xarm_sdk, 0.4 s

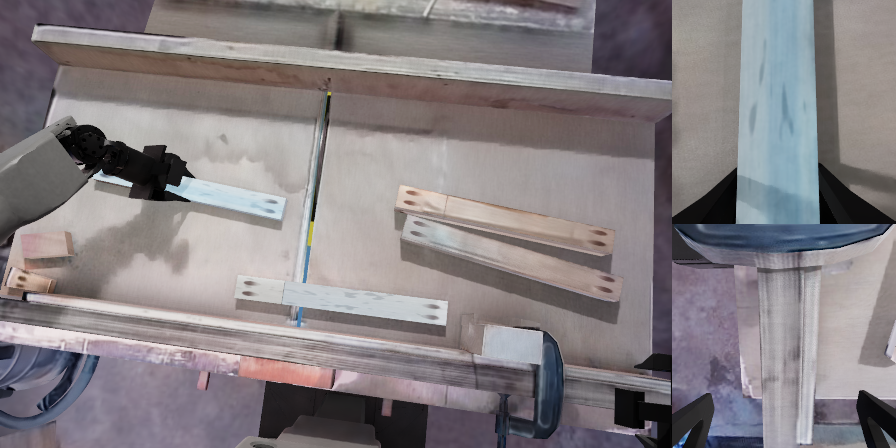R 224 -441 194, 0 18 -98, 100 -2 -1, 89. L 506 326 38, -7 -54 -84, -99 12 1, 43. Camera 294 -47 925, 19 8 -98, 11 -99 -6
right.set_servo_cartesian([223.8, -440.6, 193.8, -179.6, -10.1, 88.9])
right.set_gripper_position(842)
left.set_servo_cartesian([505.7, 326.2, 37.7, 179.5, -32.8, -96.6])
left.set_gripper_position(408)

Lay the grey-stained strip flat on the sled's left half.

right.set_servo_cartesian([223.5, -440.4, 193.6, -179.6, -10.1, 88.9])
left.set_servo_cartesian([505.7, 325.1, 37.7, 179.5, -32.8, -96.6])
left.set_gripper_position(599)
